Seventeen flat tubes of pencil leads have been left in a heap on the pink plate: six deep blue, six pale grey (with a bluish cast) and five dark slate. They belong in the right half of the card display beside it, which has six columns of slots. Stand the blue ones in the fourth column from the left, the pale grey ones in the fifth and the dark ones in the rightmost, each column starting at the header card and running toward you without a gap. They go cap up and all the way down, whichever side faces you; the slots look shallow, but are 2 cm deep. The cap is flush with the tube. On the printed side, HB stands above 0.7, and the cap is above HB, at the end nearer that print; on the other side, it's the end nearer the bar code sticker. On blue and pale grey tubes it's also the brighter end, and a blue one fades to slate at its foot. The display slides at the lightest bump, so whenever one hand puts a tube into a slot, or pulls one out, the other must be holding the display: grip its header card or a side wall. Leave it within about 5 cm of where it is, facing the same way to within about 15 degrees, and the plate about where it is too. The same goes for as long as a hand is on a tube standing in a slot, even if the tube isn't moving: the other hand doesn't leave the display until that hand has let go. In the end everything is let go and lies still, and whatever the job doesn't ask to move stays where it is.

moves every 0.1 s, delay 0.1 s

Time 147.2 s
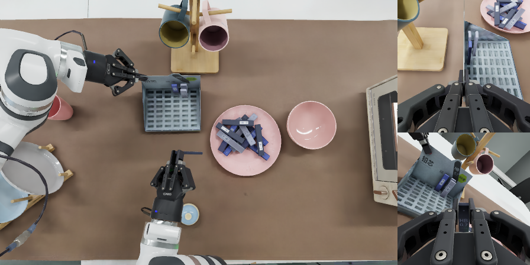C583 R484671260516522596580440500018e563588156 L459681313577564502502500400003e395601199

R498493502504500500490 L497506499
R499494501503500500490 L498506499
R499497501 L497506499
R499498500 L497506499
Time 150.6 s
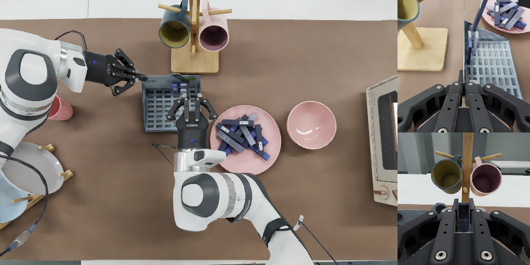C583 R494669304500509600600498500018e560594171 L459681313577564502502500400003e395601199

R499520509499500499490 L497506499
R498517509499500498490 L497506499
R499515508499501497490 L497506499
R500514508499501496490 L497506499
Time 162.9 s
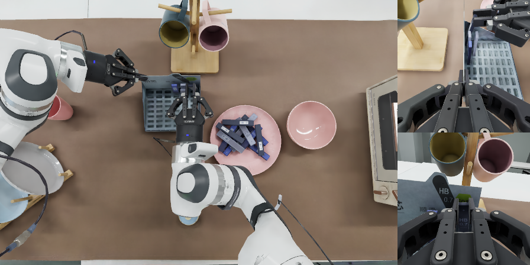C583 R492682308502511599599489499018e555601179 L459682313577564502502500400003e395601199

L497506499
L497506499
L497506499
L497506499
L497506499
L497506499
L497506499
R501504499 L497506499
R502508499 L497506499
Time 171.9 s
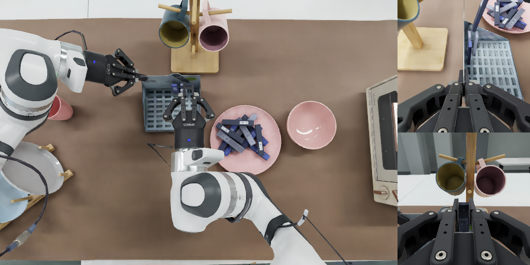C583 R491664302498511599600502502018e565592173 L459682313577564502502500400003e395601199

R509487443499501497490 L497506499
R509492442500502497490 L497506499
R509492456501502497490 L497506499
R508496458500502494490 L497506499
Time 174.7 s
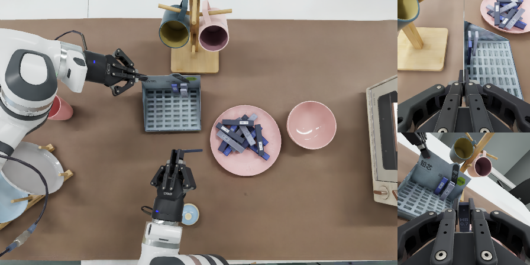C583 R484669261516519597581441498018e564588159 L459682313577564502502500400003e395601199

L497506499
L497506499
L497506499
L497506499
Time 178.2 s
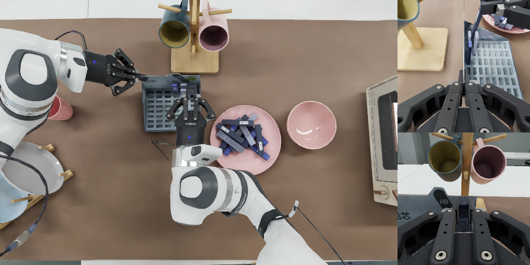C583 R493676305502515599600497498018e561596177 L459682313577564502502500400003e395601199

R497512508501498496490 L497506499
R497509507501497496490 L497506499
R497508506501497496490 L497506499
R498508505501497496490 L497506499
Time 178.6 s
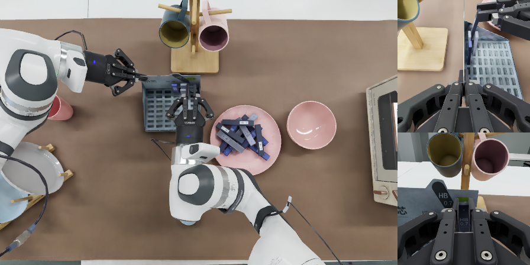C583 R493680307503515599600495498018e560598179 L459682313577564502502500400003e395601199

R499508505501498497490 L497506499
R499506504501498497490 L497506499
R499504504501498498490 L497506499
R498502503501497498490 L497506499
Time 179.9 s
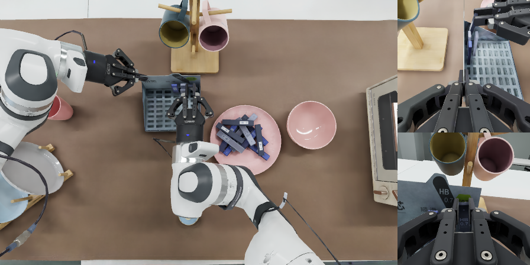C583 R492682308502513599600490500018e558600180 L459682313577564502502500400003e395601199

L497506499
L497506499
L497506499
L497506499
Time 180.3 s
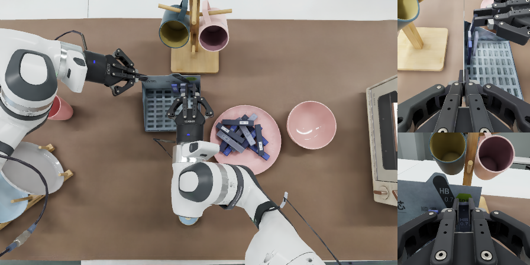C583 R492682308501514599600491500018e558600180 L459682313577564502502500400003e395601199

L497506499
R500503499 L497506499
R500507499 L497506499
R500509499 L497506499
R501512499 L497506499
R501509499 L497506499
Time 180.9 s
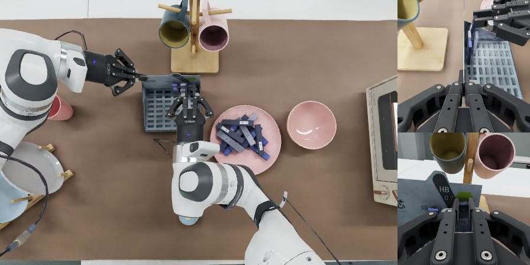C583 R492683308501514599600492500018e558600181 L459682313577564502502500400003e395601199

R501507499 L497506499
R501507499 L497506499
R501506499 L497506499
R501506496 L497506499
R501506494 L497506499
R501505492 L497506499
R501505490 L497506499
R499505490500501501490 L497506499
R498505490500500503490 L497506499
R496506491500500505490 L497506499
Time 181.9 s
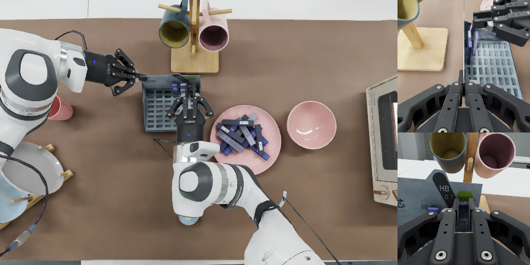C583 R492684308501514599600493500018e558600181 L459682313577564502502500400003e395601199

R494506491500499506490 L497506499
R495506491500499505490 L497506499
R496506492499499504490 L497506499
R498507492499499503490 L497506499
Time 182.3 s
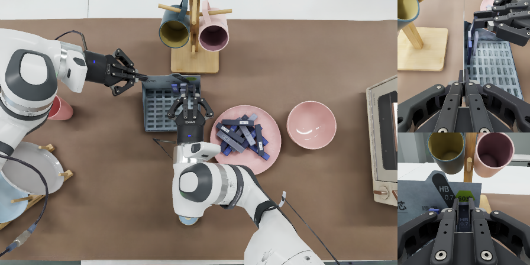C583 R492684308500513599600497500018e558600181 L459682313577564502502500400003e395601199

R500508492499499503490 L497506499
R503509492499498503490 L497506499
R503509492 L497506499
R504509493497499502490 L497506499
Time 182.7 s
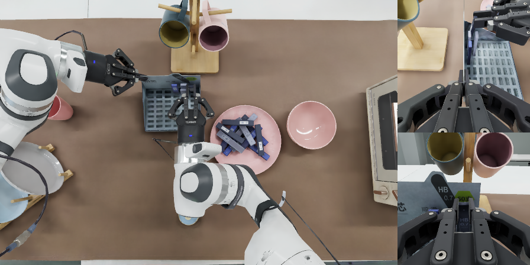C583 R493684308500512599600499501018e558600181 L459682313577564502502500400003e395601199

R504509493496499501490 L497506499
R504509493496499501490 L497506499
R504509494495499501490 L497506499
R504509494495499501490 L497506499
R504509494495499501490 L497506499
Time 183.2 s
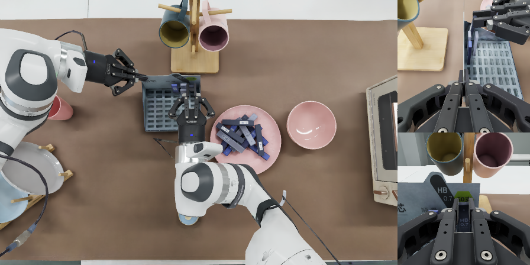C583 R493684308499512599600500501018e558600181 L459682313577564502502500400003e395601199

R504509493496499501490 L497506499
R503509493496499500490 L497506499
R503509493496500500490 L497506499
R503509493497500500490 L497506499
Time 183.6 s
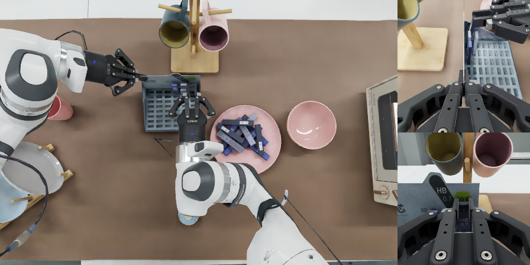C583 R493683309499513599600501501018e559600181 L459682313577564502502500400003e395601199

R503509493497500500490 L497506499
R503509493497500500490 L497506499
R503509493497500500490 L497506499
R503509493497500500490 L497506499
R503509493497500500490 L497506499
R503509493497500500490 L497506499
R503509493497500500490 L497506499
R502507490 L497506499
R502506487499500499490 L497506499
R501506486 L497506499
R501506485 L497506499
R501506485 L497506499
R501506485 L497506499
R497506486 L497506499
R493506487499500498490 L497506499
R493506487 L497506499
R492506488 L497506499
R492506489 L497506499
R495507489 L497506499
R498508490 L497506499
R500509490498500499490 L497506499
R501509491 L497506499
R502509491 L497506499
R502509492 L497506499
R502509493497500500490 L497506499
R503509493496500500490 L497506499
R503509493496500500490 L497506499
R503509493496500500490 L497506499
R503509493496500500490 L497506499
R503509493497500500490 L497506499
R503509493497500500490 L497506499
R503509493497500500490 L497506499
R503509493497500500490 L497506499
R503509493497500500490 L497506499
R503509493497500500490 L497506499
R503509493497500500490 L497506499
R503509493497500500490 L497506499
R503509493497500500490 L497506499
R503509493497500500490 L497506499
R502504493497500499490 L497506499
R502500493497500499490 L497506499
R500496493498500497490 L497506499
R498492492499500495490 L497506499
R497491493499501493490 L497506499
R496490494499501491490 L497506499
R497491496499502492490 L497506499
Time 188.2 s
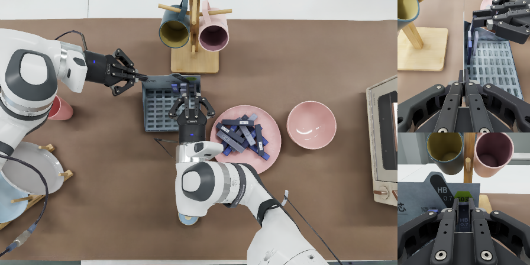C583 R493683308498513599600498502018e559600181 L459682313577564502502500400003e395601199

R498491497499502493490 L497506499
R499492498499503495490 L497506499
R500493499499503496490 L497506499
R500494499499503497490 L497506499
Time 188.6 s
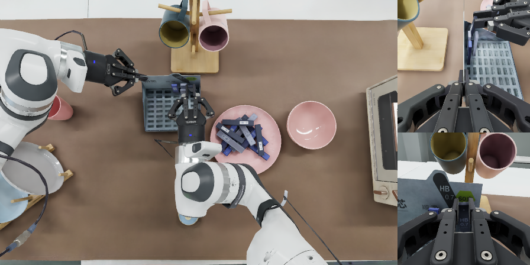C583 R492683308498513599600494503018e559600181 L459682313577564502502500400003e395601199

R500495499499503497490 L497506499
R500495499499503497490 L497506499
R500495499499503497490 L497506499
R500495499499503497490 L497506499
R500494499499503497490 L497506499
R500495499499503498490 L497506499
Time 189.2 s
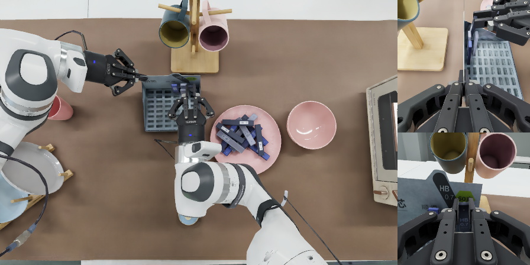C583 R493683308499514599600493502018e559600181 L459682313577564502502500400003e395601199

R499495499 L497506499
R499495499 L497506499
R500496500 L497506499
R501497500 L497506499
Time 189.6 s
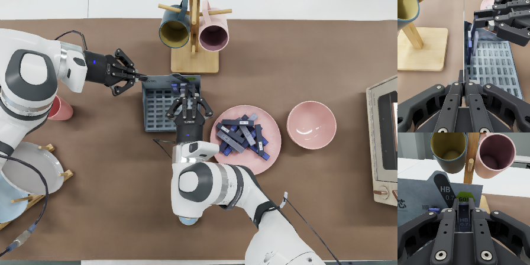C583 R492683308501515599600492500018e558600180 L459682313577564502502500400003e395601199

R502498500 L497506499
R502498500 L497506499
R502498500 L497506499
R502498500 L498506499
R502499499 L498506499
L497506499
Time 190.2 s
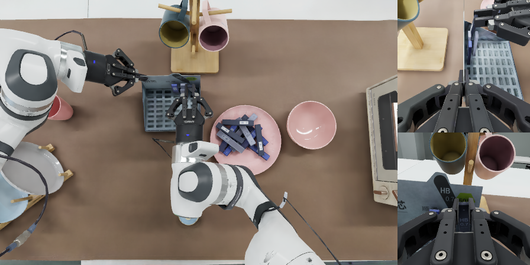C583 R492682308501514599600491500018e558600180 L459682313577564502502500400003e395601199

L497506499
L497506499
L497506499
L497506499
L497506499
L497506499
L497506499
L497506499
R502503499 L498506499
R502507499 L497506499
R502509499 L497506499
R501510499 L497506499
R500508500 L497506499
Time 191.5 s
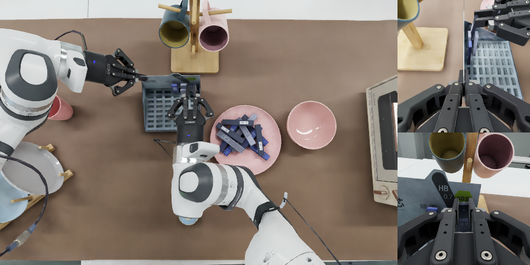C583 R493683308502515599600491500018e558600180 L459682313577564502502500400003e395601199

R499507501 L498506499
R498506501 L498506499
R498506500 L497506499
R498506498 L497506499
R498505496 L497506499
R498505494 L497506499
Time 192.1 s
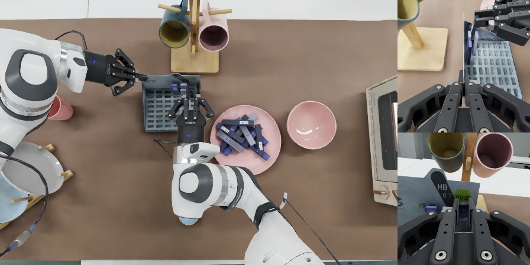C583 R493684307502514599600491499018e558600180 L459682313577564502502500400003e395601199

R498505492 L497506499
R497505494500499503490 L498506499
R495505495500498505490 L497506499
R493505496499498507490 L497506499
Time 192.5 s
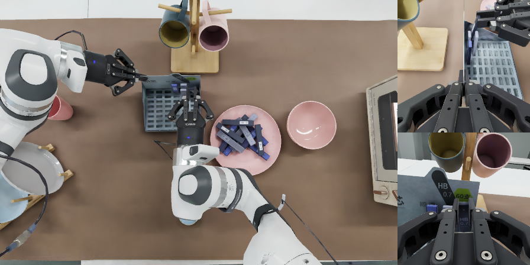C583 R493684306502513599600491499018e558600180 L459682313577564502502500400003e395601199

R492505497499497508490 L497506499
R493505497499497506490 L497506499
R494505498499497505490 L497506499
R497506498499496504490 L497506499
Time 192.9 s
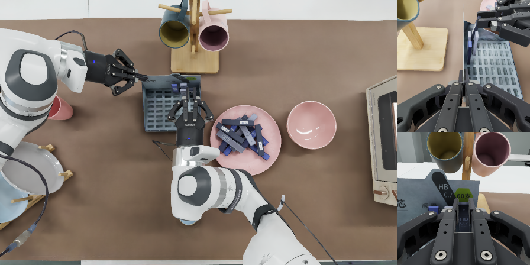C583 R493684306502513599600496498018e558600180 L459682313577564502502500400003e395601199

R499507499499496503490 L497506499
R502506500499496502490 L497506499
R502504501499496502490 L497506499
R501503502499496502490 L498506499
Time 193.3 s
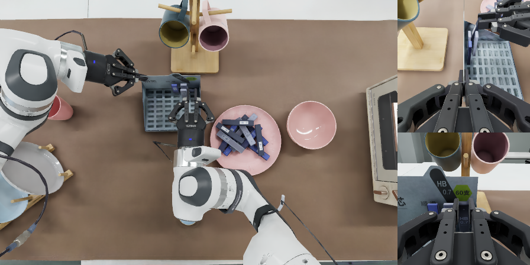C583 R493685305502513599600499498018e558600180 L459682313577564502502500400003e395601199

R501502503498496502490 L497506499
R502502503498496501490 L497506499
R502502504497496501490 L497506499
R502502504498496501490 L497506499
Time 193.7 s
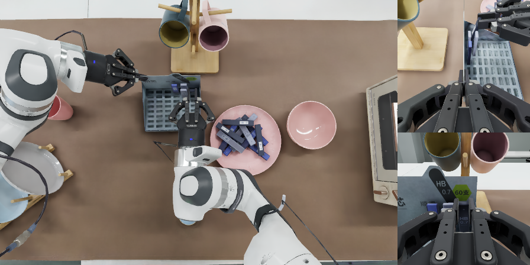C583 R494685306502514599600500498018e558600180 L459682313577564502502500400003e395601199

R502502503498496501490 L497506499
R501502503498497501490 L497506499
R501502503499497501490 L497506499
R501502503499497501490 L497506499
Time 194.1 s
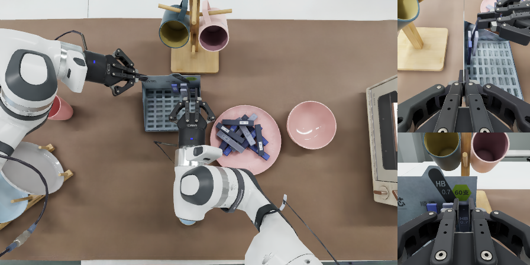C583 R494685306501515599600500499018e558600180 L459682313577564502502500400003e395601199

R501502503499497501490 L497506499
R501501502 L497506499
L497506499
L497506499
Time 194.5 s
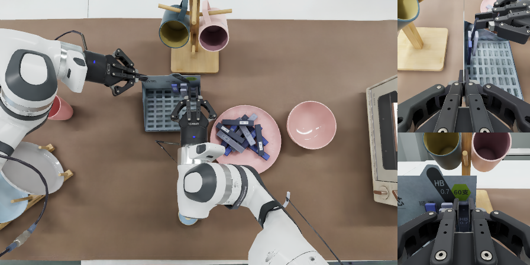C583 R494686307498516599600501501018e559599180 L459682313577564502502500400003e395601199

L497506499
L497506499
L497506499
R499499498 L497506499
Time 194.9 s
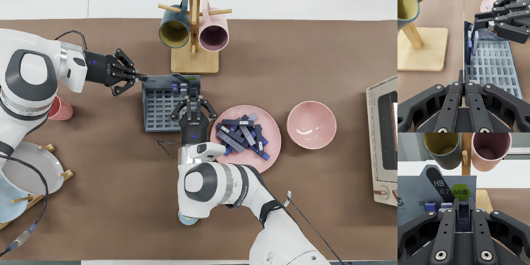C583 R494686307498516599600501502018e560599181 L459682313577564502502500400003e395601199

R499499498 L497506499
R499499498 L497506499
L497506499
L497506499
L497506499
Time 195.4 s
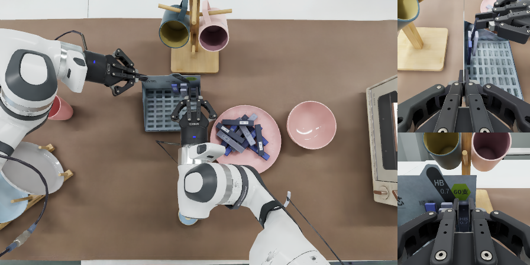C583 R494686307498516599600501501018e560599181 L459682313577564502502500400003e395601199

L497506499
L497506499
R500499504496500500490 L497506499
R500499509491500500490 L497506499
R500499513487500500490 L497506499
R500499516483501500490 L497506499
R500499515487501500514 L498506499
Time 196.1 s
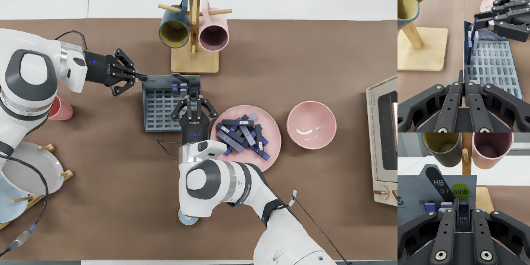C583 R494686307497522597600501503018e561598181 L459682313577564502502500400003e395601199

R499499512492501500514 L497506499
R499501509496502500514 L497506499
R498502507497502500509 L497506499
R497502506497502500500 L497506499
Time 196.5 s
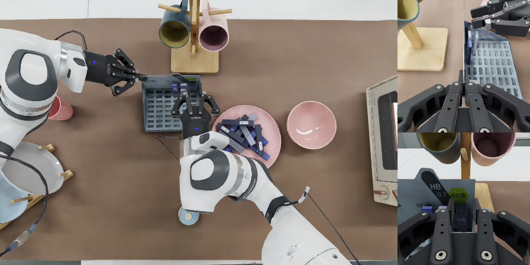C583 R495685309497529596600502503032e563598182 L459682313577564502502500400003e395601199

R497502507497502500500 L497506499
R497502507 L497506499
R497502507 L497506499
R498504506 L497506499
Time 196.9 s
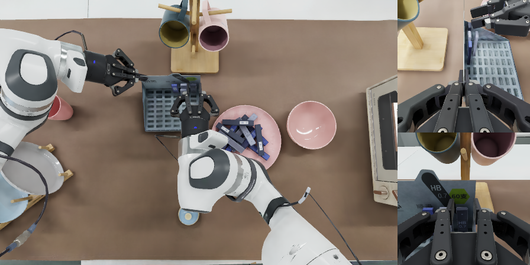C583 R495684309498531595600502502032e563598182 L459682313577564502502500400003e395601199

R498505505 L497506499
R498506503 L497506499
R498495490498500499500 L497506499
R499483477496500499500 L497506499
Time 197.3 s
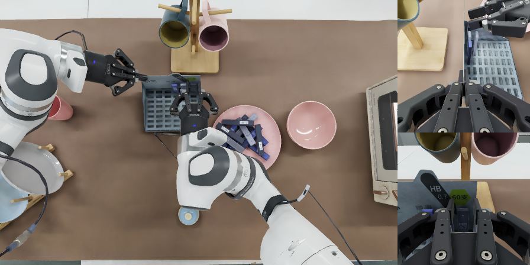C583 R494686311498532595600502501032e563598182 L459682313577564502502500400003e395601199

R505473467489500499500 L497506499
R512465459482499498500 L497506499
R527467455479498498500 L497506499
R541474453479498499500 L497506499
